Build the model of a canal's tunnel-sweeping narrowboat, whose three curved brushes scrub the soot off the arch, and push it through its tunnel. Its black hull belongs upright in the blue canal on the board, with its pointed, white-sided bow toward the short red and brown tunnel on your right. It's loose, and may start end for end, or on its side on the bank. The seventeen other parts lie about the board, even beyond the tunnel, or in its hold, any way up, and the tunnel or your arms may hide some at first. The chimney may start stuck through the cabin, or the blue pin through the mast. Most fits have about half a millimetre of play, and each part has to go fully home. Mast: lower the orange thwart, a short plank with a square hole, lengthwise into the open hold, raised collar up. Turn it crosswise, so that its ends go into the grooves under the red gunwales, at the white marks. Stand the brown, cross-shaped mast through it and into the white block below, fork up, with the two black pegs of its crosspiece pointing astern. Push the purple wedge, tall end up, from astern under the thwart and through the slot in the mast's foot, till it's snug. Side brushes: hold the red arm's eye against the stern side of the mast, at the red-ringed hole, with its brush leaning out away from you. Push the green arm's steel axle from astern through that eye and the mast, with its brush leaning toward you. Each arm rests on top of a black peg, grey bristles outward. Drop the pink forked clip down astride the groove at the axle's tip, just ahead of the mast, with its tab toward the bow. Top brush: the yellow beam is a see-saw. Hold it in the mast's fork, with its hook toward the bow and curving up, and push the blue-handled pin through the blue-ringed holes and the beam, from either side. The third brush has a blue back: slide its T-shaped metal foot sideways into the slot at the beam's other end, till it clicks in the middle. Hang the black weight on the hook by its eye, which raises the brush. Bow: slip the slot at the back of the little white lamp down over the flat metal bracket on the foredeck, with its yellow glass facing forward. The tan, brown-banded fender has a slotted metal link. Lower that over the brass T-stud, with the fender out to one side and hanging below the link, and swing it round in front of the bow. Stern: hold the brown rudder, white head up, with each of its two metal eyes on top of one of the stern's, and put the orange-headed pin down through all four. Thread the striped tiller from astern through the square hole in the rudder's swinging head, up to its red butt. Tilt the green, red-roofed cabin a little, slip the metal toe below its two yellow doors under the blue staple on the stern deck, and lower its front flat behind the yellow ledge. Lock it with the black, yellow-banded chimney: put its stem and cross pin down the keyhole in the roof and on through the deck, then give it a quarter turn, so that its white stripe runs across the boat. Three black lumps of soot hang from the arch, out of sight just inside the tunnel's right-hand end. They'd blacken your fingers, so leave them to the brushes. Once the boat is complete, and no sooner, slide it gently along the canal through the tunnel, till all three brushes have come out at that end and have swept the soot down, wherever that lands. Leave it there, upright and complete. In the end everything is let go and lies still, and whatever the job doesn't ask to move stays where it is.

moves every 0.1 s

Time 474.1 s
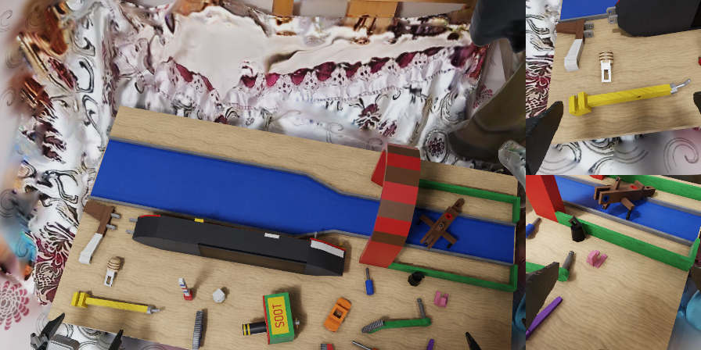C566 R600766300479556580597502524101e586729153 L432770302519562576597501475100e439721154

L502500501500504500500
L504500502500508500500
L503499505500513501500
L505499506501517501500e455488517
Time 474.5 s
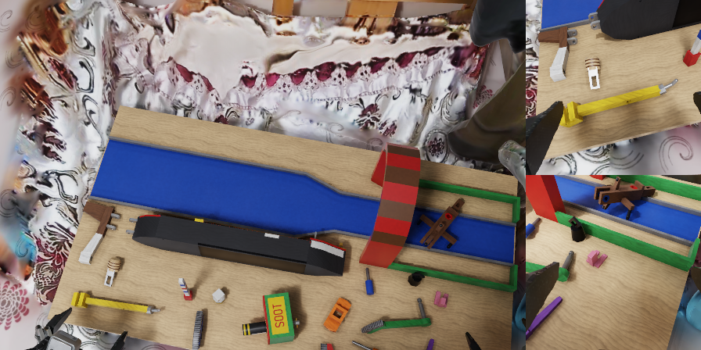C566 R600766300479556580597502524101e586729153 L436769304530561573592501461100e430720158

L505499508501518501500e452487522
L505502506499518502500
L506499509500517502500
L507497511501517502500
